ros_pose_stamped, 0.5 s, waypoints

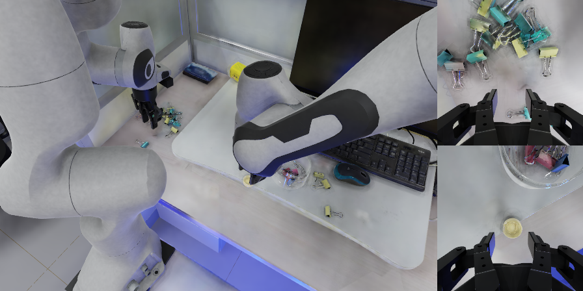R 304 135 110, 0 0 -100, -53 -85 0, 46. L 369 531 59, -9 2 -100, -23 -97 0, 39. Camera -112 -7 735, 56 31 -76, 48 -87 0
right_pose: {position: {x: 0.3045, y: 0.1346, z: 0.1099}, orientation: {x: -0.961, y: 0.275, z: 0.000, w: 0.000}}
right_gripper: {position: 0.0458}
left_pose: {position: {x: 0.3687, y: 0.5306, z: 0.0593}, orientation: {x: -0.992, y: 0.115, z: 0.044, w: 0.007}}
left_gripper: {position: 0.0388}

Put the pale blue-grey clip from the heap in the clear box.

right_pose: {position: {x: 0.3046, y: 0.1344, z: 0.1098}, orientation: {x: -0.962, y: 0.275, z: 0.000, w: 0.001}}
right_gripper: {position: 0.0457}
left_pose: {position: {x: 0.3684, y: 0.5309, z: 0.0576}, orientation: {x: -0.992, y: 0.116, z: 0.045, w: 0.005}}
left_gripper: {position: 0.0385}
